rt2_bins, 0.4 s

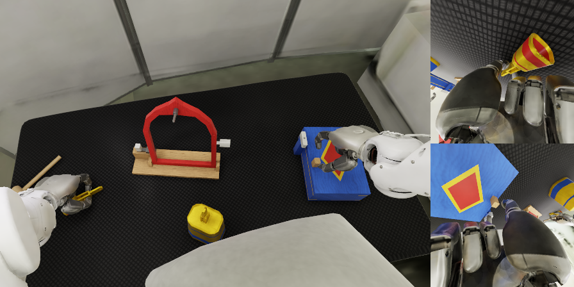R 416 -308 118, 7 16 -98, -94 33 -1, 46, tips -48 -68 202, -45 -123 202, -20 -77 99, -1 -80 93, 17 -86 82. L 494 348 12, 1 -17 -99, 99 16 -2, 15, tips -42 85 193, -42 109 195, -21 76 101, -1 78 95, 16 83 83. Camera 176 45 780, 46 -11 -88, -23 -97 0

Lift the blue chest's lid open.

0 129 131 107 128 130 126 136 128 128 128 128 128 128 128 128 128 128 128 128 128 128 128 129 129 129 171 136 143 159 124 120 132 126 134 130 128 128 128 128 128 128 128 128 128
